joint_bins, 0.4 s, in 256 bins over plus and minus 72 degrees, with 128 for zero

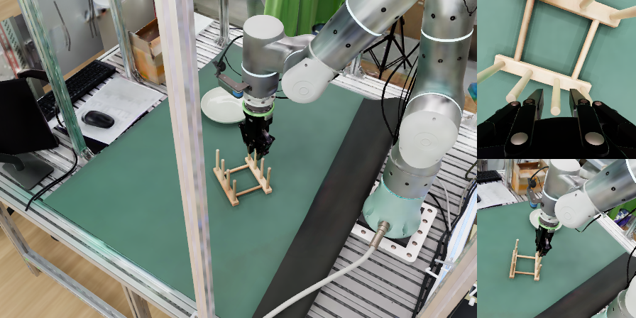R joints 8 -11 13 136 -4 58 -52, 431 61 88, 0 1 -100, 97 -24 0, 27. Camera -54 900 1121, 37 -57 -74, -83 -55 1

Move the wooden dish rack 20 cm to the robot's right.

129 128 128 128 126 127 130 0
